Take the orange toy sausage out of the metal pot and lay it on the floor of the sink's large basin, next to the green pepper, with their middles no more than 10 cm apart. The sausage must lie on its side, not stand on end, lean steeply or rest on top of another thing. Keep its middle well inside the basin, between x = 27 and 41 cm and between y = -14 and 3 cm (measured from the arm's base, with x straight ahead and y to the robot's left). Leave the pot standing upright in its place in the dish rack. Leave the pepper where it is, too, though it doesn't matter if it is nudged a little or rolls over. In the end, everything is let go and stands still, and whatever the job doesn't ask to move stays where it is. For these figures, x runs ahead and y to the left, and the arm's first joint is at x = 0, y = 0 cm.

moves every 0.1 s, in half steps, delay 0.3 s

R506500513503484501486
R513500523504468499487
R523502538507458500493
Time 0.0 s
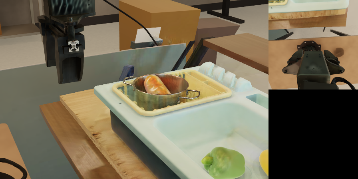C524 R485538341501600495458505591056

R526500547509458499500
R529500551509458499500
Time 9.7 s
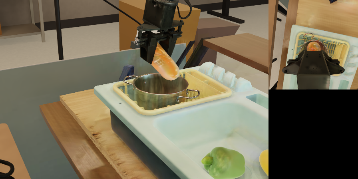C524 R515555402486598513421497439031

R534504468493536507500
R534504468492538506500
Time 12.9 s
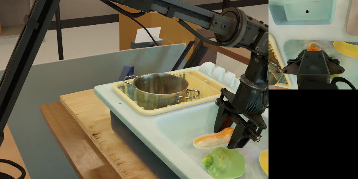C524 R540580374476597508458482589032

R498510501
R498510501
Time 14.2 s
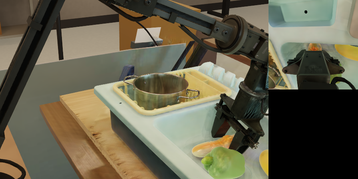C524 R540582375475596511460479589044

R506450494
R508422494
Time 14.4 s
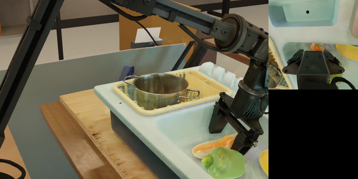C524 R540581376475596511460479589051

R506402498
R507392500500502493500
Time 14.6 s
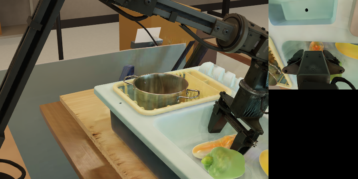C524 R539580375472595510460478589051

R507390500499500491500
R503430498498500494500
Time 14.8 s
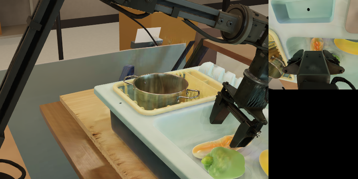C524 R540574374469595510460478589051

R502468499
R499484498
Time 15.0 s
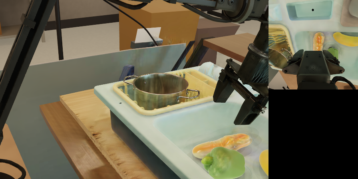C524 R540562375470595510460478589051

R500486500
R502486499
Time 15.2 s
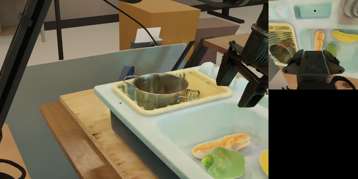C524 R541560375472595510459478589051

R501486497
R499488498
R500492500
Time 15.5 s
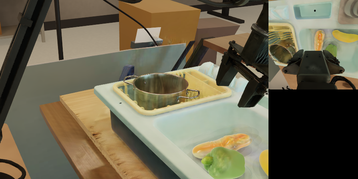C524 R541560375472595510459478589051

R500494500
hold
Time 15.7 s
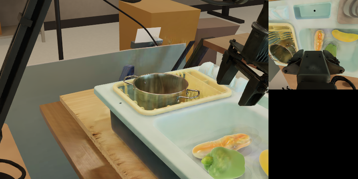C524 R541559374472595510460479589051

hold
hold
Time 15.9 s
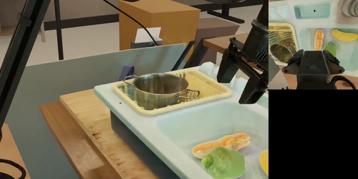C524 R541558374472596510460479589051

hold
hold
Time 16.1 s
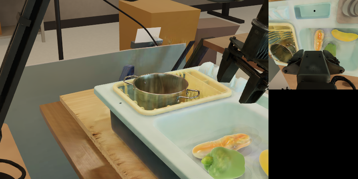C524 R541558374473596510459479589051

hold
hold
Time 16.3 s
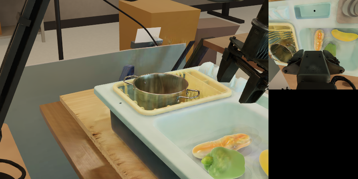C524 R541558374473596510459479589051

hold
hold
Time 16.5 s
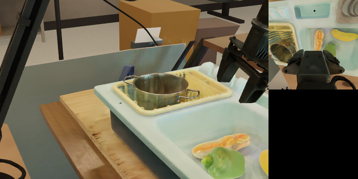C524 R541558374473596510459479589051

hold
hold
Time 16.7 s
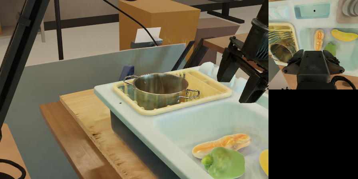C524 R541558374473596510459479589051

hold
hold
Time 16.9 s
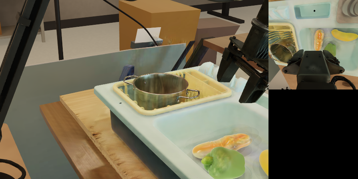C524 R541558374473596510459479589051

hold
hold
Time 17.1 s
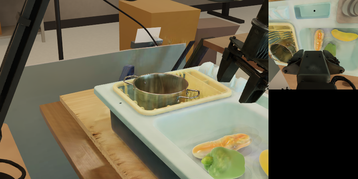C524 R541558374473596510459479589051

done
